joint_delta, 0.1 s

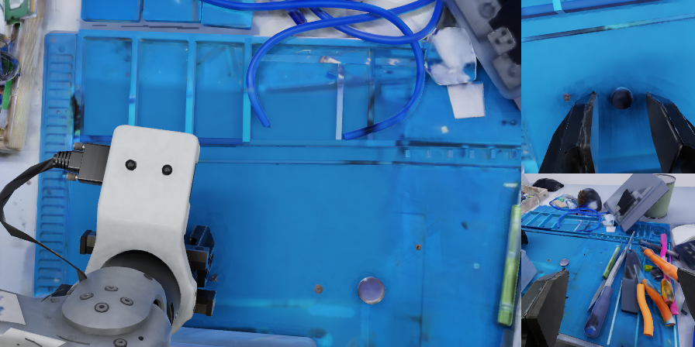R joints 43 -7 -21 -36 22 4 40, 168 -209 134, 92 27 -28, 26 -96 -4, 80. L joints -50 21 -25 26 -88 69 62, 316 74 13, 27 -4 -96, -11 -99 1, 34. Camera 352 4 497, 1 2 -100, 3 -100 -2

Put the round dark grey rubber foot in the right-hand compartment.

L500500500501500501500495
